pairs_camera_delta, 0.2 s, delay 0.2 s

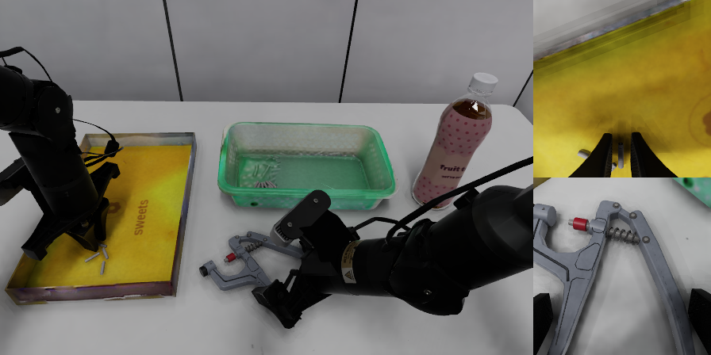R 27 125 494, -54 22 81, 64 -51 57, 98. L -253 88 526, -2 74 68, 29 -64 71, 12. Camera 445, 1 -73 -68

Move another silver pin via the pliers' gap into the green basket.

R: position x=+1 y=+1 z=+0 rotation rx=-0.1 ry=+0.1 rz=+0.0 grip=+1 | L: position x=+3 y=-13 z=-15 rotation rx=-0.3 ry=+2.7 rz=+2.7 grip=-12
